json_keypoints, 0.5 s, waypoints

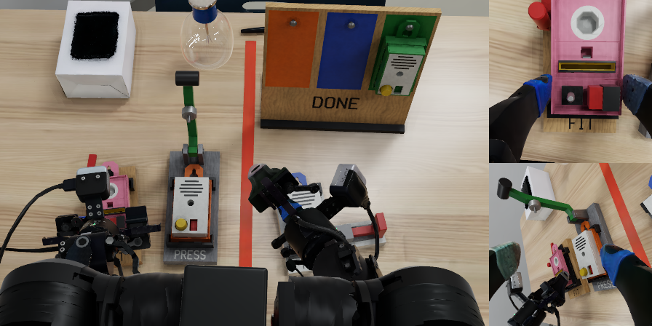R 252 -36 184, 76 42 -50, -25 -51 -82, 71. L 244 207 55, 55 8 -83, 15 -99 1, 60. Camera -99 -8 1012, 42 1 -91, 2 -100 0
{"right": {"points": [161.4, -86.1, 243.6, 263.8, -12.2, 221.2, 241.1, -58.9, 146.8]}, "left": {"points": [178.3, 197.6, 154.9, 249.9, 167.3, 55.2, 237.9, 246.3, 54.6]}}

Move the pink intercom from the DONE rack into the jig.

{"right": {"points": [161.5, -86.0, 243.7, 264.0, -11.9, 221.5, 241.1, -58.9, 146.6]}, "left": {"points": [175.3, 197.9, 145.0, 243.6, 187.8, 44.9, 237.8, 226.5, 44.7]}}
